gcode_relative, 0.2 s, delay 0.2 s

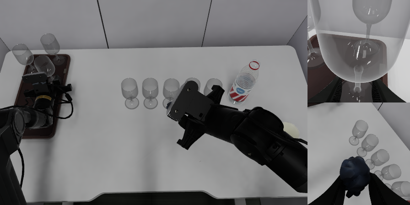R 262 -62 326, 54 43 -73, 79 -56 26, 26. L 536 386 38, 91 13 -39, 14 -99 0, 35. Camera -4 1 866, 47 0 -88, 0 -100 0

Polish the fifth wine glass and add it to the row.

T1 G91 G1 X0.0 Y0.0 Z0.0 A0.0 B0.0 C0.0 S0.0
T2 G91 G1 X-0.1 Y-0.2 Z-0.4 A0.0 B0.0 C0.0 S0.0
